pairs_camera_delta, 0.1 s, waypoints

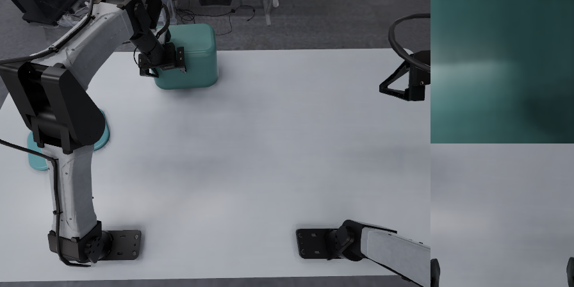R 352 -103 328, -2 -8 100, 100 -5 1, 98. L -151 -240 620, 19 14 97, 98 -11 -17, 97. Camera 574, 0 -39 -92

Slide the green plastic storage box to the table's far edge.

R: position x=+0 y=+0 z=+0 | L: position x=+0 y=-3 z=-1 rotation rx=+0.6 ry=+0.4 rz=+0.1 grip=+1
